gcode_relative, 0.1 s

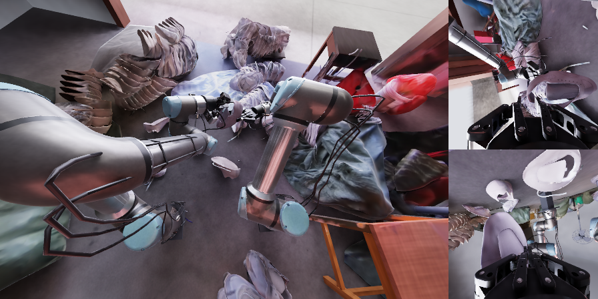R 522 -132 287, -40 91 10, -88 -41 25, 5. L 543 -72 404, 43 -76 -48, -2 53 -85, 37. Camera 84 2 953, 35 -6 -93, -7 -100 3

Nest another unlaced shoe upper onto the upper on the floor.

T1 G91 G1 X0.0 Y0.0 Z0.0 A0.0 B0.0 C0.0 S0.0
T2 G91 G1 X0.0 Y0.0 Z0.0 A0.0 B0.0 C0.0 S36.2
